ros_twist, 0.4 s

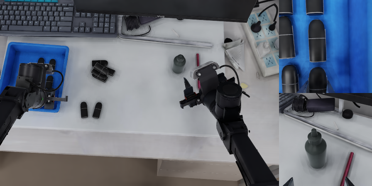R 427 -161 87, 76 45 -46, 51 -86 1, 57. L 337 288 27, 34 1 -94, 2 -100 0, 20. Camera -1 -39 1110, 33 3 -94, 10 -99 0

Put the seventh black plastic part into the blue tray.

right_twist: {linear: {x: 0.029, y: 0.025, z: -0.018}, angular: {x: 0.00, y: 0.01, z: 0.03}}
right_gripper: {position: 0.056}
left_twist: {linear: {x: -0.010, y: -0.002, z: 0.022}, angular: {x: 0.01, y: 0.04, z: -0.09}}
left_gripper: {position: 0.032}
